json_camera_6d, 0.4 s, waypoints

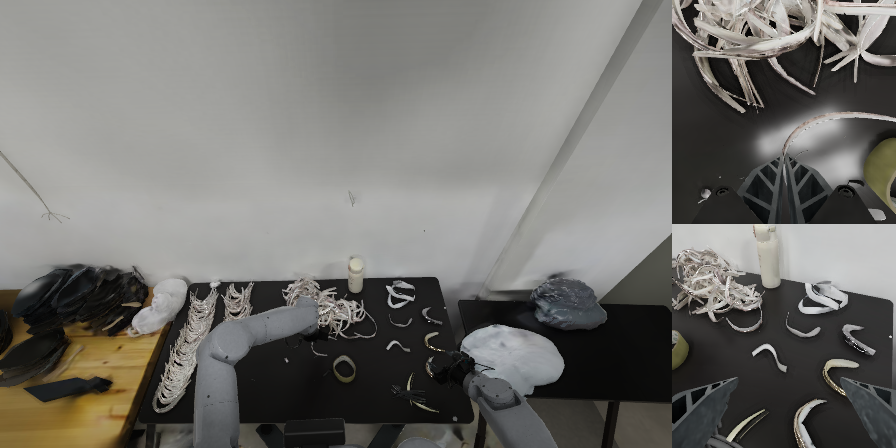R 351 458 1075, -34 -9 94, 91 -30 30, 78. L -93 466 1235, 5 64 76, 96 19 -22, 1. Camera 1277, -2 -71 -71
{"right": {"position": [0.351, 0.458, 1.075], "rotation": [-0.255, -0.950, -0.179, 0.905, -0.300, 0.301], "gripper": 0.078}, "left": {"position": [-0.093, 0.466, 1.235], "rotation": [0.293, -0.739, 0.607, 0.955, 0.194, -0.224], "gripper": 0.001}}

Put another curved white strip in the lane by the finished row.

{"right": {"position": [0.328, 0.450, 1.106], "rotation": [-0.272, -0.947, -0.171, 0.898, -0.313, 0.309], "gripper": 0.072}, "left": {"position": [-0.112, 0.467, 1.231], "rotation": [0.099, -0.762, 0.640, 0.995, 0.060, -0.082], "gripper": 0.000}}
